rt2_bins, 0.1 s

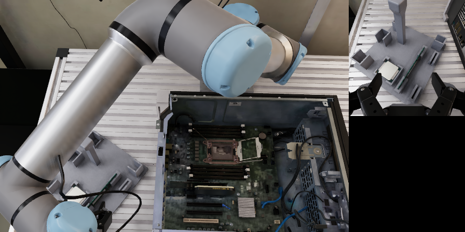R 379 467 92, -4 -72 -70, -100 6 0, 87. Camera 165 696 904, 0 -50 -86, -100 0 0

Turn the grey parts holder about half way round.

0 129 118 141 139 126 116 0
